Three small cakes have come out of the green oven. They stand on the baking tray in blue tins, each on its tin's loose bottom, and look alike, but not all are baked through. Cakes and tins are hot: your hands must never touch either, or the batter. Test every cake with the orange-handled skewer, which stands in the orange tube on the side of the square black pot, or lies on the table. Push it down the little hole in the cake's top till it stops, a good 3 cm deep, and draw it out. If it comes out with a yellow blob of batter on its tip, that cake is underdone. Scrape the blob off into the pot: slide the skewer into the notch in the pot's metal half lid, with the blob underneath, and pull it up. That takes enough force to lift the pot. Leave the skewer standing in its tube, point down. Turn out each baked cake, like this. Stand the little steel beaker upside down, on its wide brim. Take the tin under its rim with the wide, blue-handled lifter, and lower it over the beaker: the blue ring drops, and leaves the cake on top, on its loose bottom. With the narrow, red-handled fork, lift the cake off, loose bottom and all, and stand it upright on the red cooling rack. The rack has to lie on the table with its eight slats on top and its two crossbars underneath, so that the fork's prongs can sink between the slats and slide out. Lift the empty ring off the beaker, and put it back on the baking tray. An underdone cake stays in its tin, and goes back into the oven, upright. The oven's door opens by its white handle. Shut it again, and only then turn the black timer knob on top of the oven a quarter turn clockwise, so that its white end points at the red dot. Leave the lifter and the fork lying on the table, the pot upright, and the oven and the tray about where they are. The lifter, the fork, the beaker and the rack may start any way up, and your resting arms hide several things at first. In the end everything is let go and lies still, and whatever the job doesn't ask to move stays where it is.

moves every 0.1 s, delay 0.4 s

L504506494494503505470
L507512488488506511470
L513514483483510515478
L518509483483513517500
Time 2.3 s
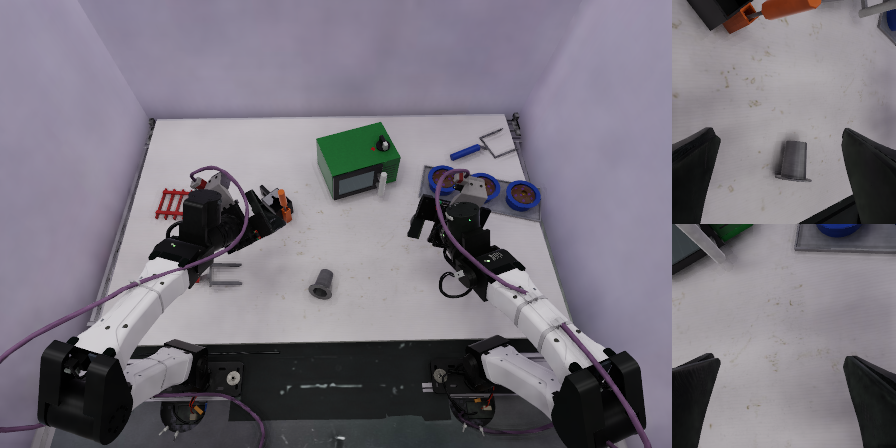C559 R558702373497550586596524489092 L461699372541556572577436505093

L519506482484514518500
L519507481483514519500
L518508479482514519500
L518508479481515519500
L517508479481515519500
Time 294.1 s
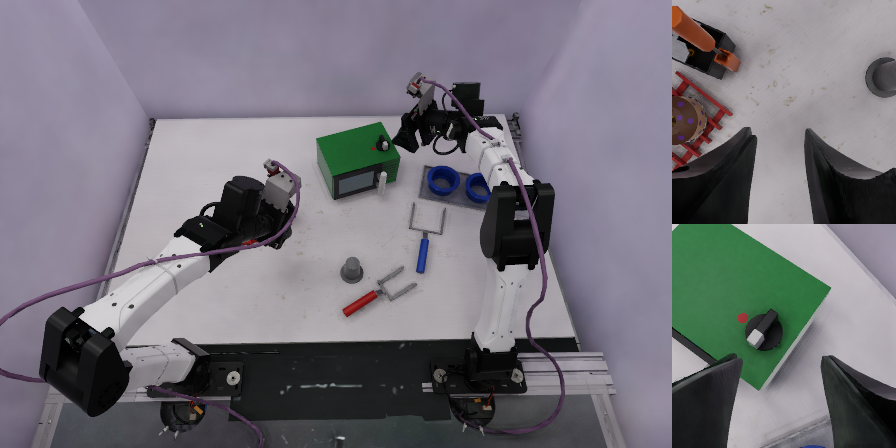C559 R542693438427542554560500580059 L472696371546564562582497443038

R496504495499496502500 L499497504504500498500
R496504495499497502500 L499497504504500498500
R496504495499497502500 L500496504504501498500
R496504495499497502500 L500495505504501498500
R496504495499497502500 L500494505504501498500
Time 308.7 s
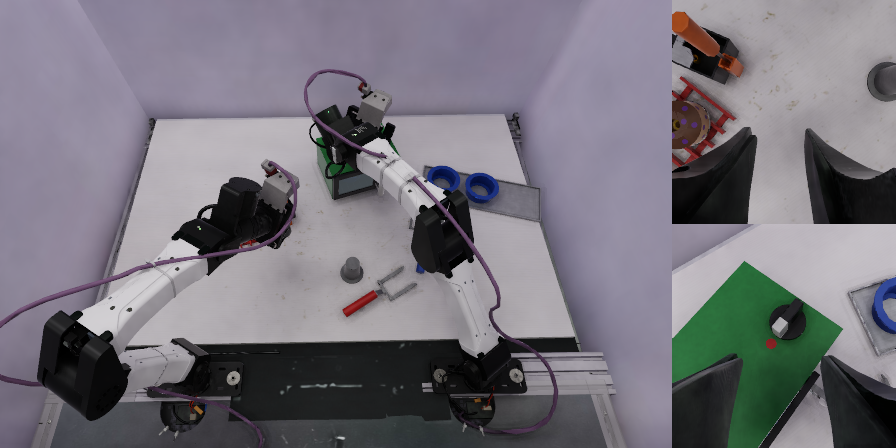C559 R525693427550541576582504443058 L471696371547561564582498442038

done
